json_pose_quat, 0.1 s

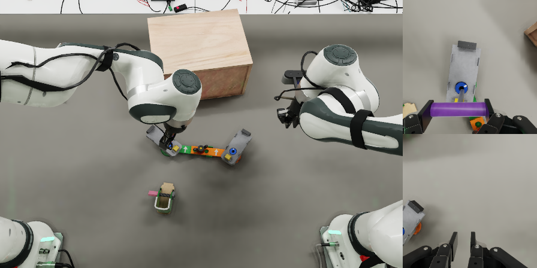R 340 -325 175, 0 0 -100, -1 -100 0, 22. L 327 71 118, 3 17 -98, 88 -48 -6, 72. Camera -60 -3 1028, 40 -3 -92, -3 -100 2
{"right": {"position": [0.340, -0.325, 0.175], "rotation": [0.000, 1.000, -0.004, -0.002], "gripper": 0.022}, "left": {"position": [0.327, 0.071, 0.118], "rotation": [0.068, -0.857, -0.507, -0.056], "gripper": 0.072}}

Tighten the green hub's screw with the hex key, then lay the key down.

{"left": {"position": [0.326, 0.076, 0.120], "rotation": [0.069, -0.864, -0.496, -0.053], "gripper": 0.033}}
